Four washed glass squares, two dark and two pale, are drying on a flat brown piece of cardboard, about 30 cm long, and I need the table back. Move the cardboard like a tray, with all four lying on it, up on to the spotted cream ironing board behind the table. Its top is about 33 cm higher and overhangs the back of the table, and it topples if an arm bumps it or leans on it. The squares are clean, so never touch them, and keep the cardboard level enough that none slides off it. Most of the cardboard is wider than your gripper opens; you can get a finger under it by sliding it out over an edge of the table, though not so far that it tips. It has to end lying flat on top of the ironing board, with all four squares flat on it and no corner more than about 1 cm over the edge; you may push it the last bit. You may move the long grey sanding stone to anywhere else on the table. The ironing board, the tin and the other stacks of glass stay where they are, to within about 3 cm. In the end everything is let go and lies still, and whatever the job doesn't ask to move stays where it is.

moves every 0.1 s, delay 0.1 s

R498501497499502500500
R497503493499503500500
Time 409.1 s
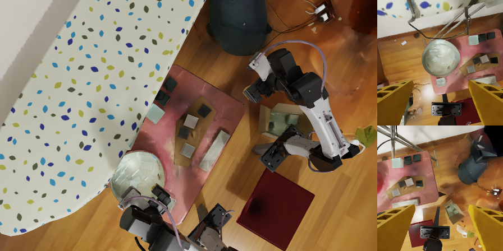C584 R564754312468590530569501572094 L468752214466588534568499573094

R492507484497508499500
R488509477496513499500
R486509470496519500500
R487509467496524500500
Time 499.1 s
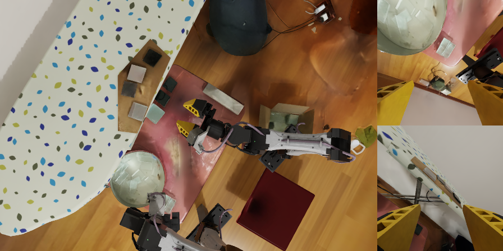C584 R500741282410502543528426561074 L479787192502600498600498501094

hold
hold
hold
hold
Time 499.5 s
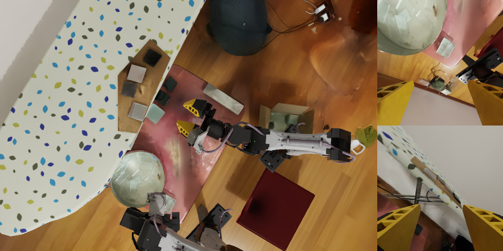C584 R500741282410502543528426561074 L479787192502600498600498501094

done
